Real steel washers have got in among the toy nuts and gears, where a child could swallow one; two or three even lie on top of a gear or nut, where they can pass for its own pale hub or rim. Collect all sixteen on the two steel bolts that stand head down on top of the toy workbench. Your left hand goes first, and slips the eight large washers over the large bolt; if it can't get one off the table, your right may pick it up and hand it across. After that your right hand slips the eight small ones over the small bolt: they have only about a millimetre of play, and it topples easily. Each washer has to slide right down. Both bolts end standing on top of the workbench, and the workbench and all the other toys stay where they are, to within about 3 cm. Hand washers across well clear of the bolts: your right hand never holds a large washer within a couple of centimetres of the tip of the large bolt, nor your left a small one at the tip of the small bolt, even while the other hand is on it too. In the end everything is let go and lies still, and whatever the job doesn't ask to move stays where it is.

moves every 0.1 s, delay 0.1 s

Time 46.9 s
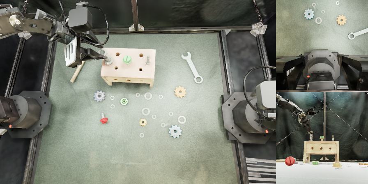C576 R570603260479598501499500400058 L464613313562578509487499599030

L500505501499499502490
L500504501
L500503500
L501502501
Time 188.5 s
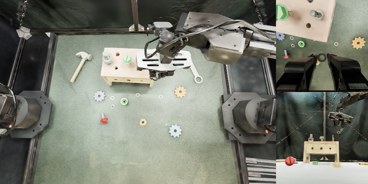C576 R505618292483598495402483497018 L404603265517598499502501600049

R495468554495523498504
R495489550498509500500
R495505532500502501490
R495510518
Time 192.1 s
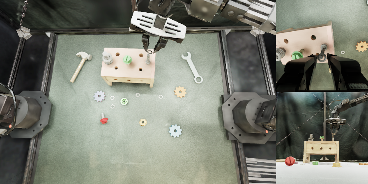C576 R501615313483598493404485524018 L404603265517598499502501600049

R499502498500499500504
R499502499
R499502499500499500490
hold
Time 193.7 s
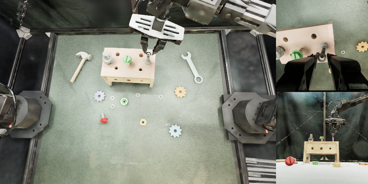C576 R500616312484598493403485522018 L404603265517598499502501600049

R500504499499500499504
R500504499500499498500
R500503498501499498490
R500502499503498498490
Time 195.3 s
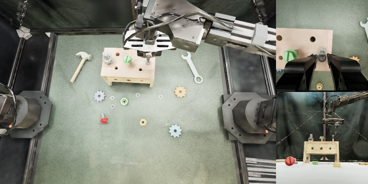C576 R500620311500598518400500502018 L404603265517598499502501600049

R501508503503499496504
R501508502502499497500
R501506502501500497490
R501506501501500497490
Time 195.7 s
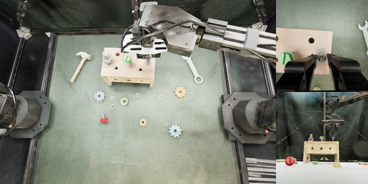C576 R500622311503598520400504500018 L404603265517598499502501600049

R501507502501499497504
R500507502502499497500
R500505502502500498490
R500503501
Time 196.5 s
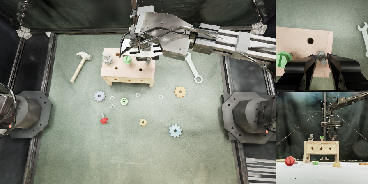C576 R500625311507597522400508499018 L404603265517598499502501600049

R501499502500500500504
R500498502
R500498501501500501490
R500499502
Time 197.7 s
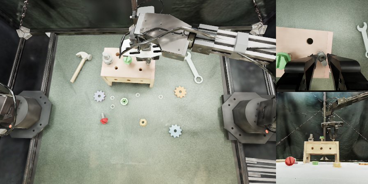C576 R501626311508597522400508499018 L404603265517598499502501600049

R500499500500500501504
R500499501500500500515
R500499501500500500514
R500500500500500500510
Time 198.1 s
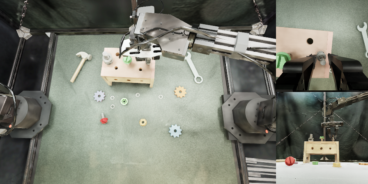C576 R501626311508597522400508499030 L404603265517598499502501600049

hold
hold
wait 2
R499491497
R499481495
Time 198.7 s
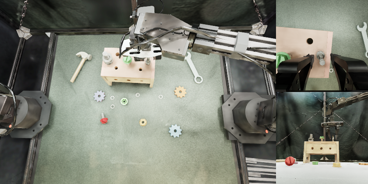C576 R500625311508597522400508499031 L404603265517598499502501600049

R500467480
R501458466
R502464442500487502500
R505475428500476503500
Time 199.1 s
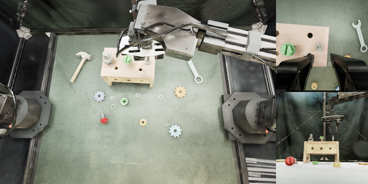C576 R501615305507597522400508499031 L404603265517598499502501600049

R507489424500463503500
R509498426500455504500
R512516443501451504500
R515531457501451504500
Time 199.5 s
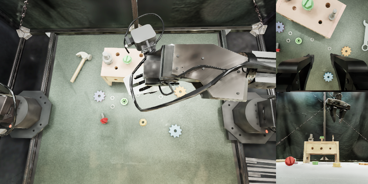C576 R503609277488597521415501447031 L404603265517598499502501600049

R514546486501452504500
R513553507500452504500
R513560523500454504500
R514563532499456504500
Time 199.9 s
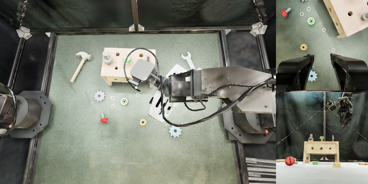C576 R508622273474596511457499410031 L404603265517598499502501600049

R514564532499462504500
R514564530498467503500
R513556523497482500500
R511545517497495499500
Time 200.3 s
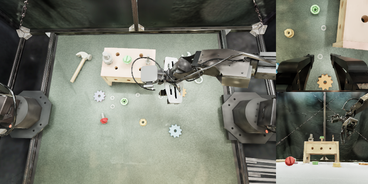C576 R513641285466594497506499400031 L404603265517598499502501600049

R508533509497501498500
R507527504497501497500
R506520500498501497500
R506515499498501497500
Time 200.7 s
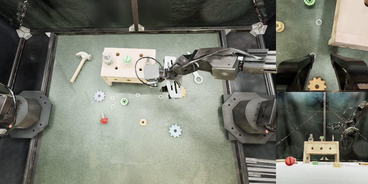C576 R514648289465593495508498400031 L404603265517598499502501600049

R505512497498500497500
R505512497498500497500
R505511497498500497500
R505511497498500497500
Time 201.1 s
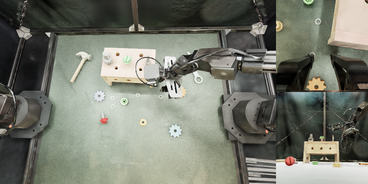C576 R514649289465594495508498400031 L404603265517598499502501600049

R504508498
R503505499
R502503500
hold
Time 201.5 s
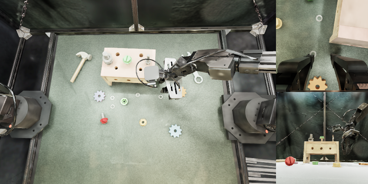C576 R515651289467594494508496400031 L404603265517598499502501600049

hold
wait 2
R500493496
R501487493
R500499483
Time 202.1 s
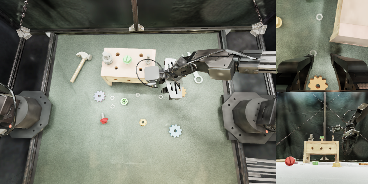C576 R516651288468595493508496400031 L404603265517598499502501600049

R497514474
R497524475
R498527484
R499522493
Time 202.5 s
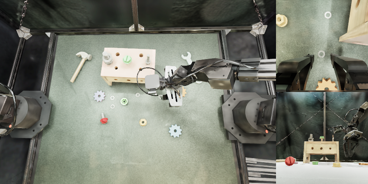C576 R516656282468594494508496400031 L404603265517598499502501600049

R499516496
R499512496
R499510497
R499508496
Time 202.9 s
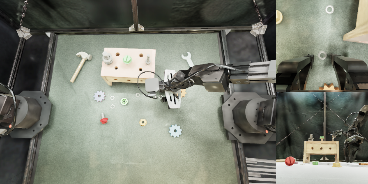C576 R516663282467594494507496400031 L404603265517598499502501600049

R499506496
R498504497
R499503496
R499501497
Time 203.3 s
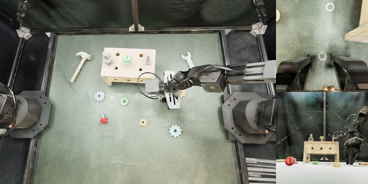C576 R516664282467594494507496400031 L404603265517598499502501600049

R499502497
R499502496
R500502496
R499501497
R500502496
R500502496
R500501497
R500501497500499500479
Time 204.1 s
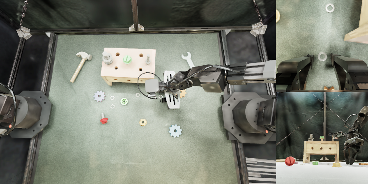C576 R516664282467594494507496400032 L404603265517598499502501600049

R500502497500499500479
R500502498500499500487
R501501500500500500493
R502502500500500500493
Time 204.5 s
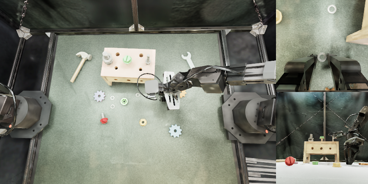C576 R515664281466594494508496400018 L404603265517598499502501600049

R501502500500500500493
R501501501
R502502500
R502502500
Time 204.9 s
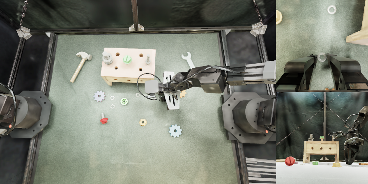C576 R515664281466594494508496400018 L404603265517598499502501600049

R502502500
R502502500
hold
R502501500
R502501500
hold
R502501500
R502496500
R501490500
R501477499500501499490
R498463499500502500490
R492441496497515500490
R488427492494528499490
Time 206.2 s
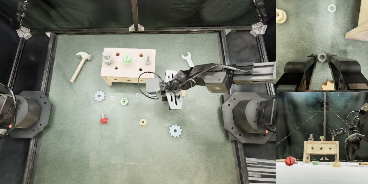C576 R517658280469595493503494400018 L404603265517598499502501600049

R487423489492536498490
R487425488491540497490
R487429490490542496490
R488432490490542496490
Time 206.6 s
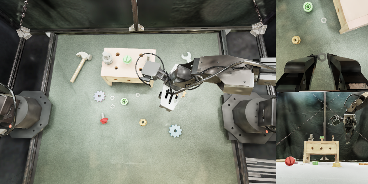C576 R513632276474597496449483416018 L404603265517598499502501600049

R489433491490543496490
R489433492490544497490
R489438507491543497490
R489443522490543496490
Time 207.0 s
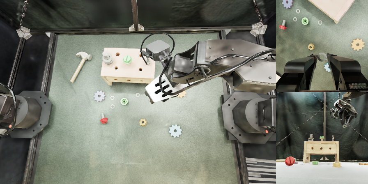C576 R509614274479598497414480453018 L404603265517598499502501600049

R489463545490544495490
R490478565489545496490
R492492577492537497490
R492498579494528498490
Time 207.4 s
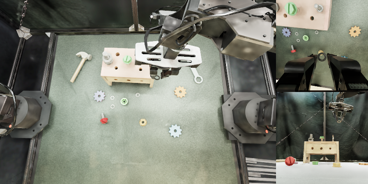C576 R505605289484599494401485505018 L404603265517598499502501600049

R493506565497515500490
R494513552499507501490
R495514531501502502490
R496513516
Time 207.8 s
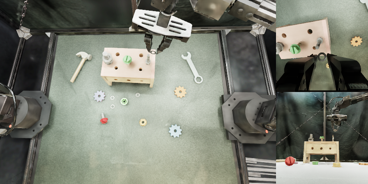C576 R503611310486599491404488524018 L404603265517598499502501600049

R498508508502500502490
R500506504
R500501503
R501497503
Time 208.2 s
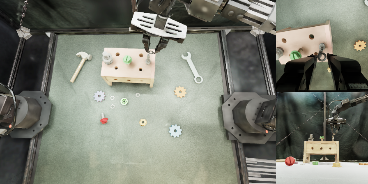C576 R502615312485599492404487524018 L404603265517598499502501600049

R501495503
R501495503
R501494503
R502495503
R502495503
R501495502
R501495502
R501495501
R500496501
R500496501
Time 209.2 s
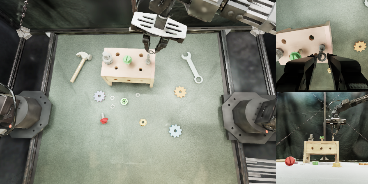C576 R502615313485599493404487524018 L404603265517598499502501600049

R500498500
R500498500
hold
hold
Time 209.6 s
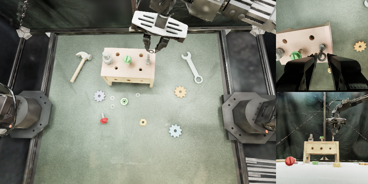C576 R502614313484598493404486524018 L404603265517598499502501600049

hold
R498501500
R496503499
R495503499
R494504498
R495505499
R496505499
R497505498
R496505499
R496505498
R497505498
R497504498
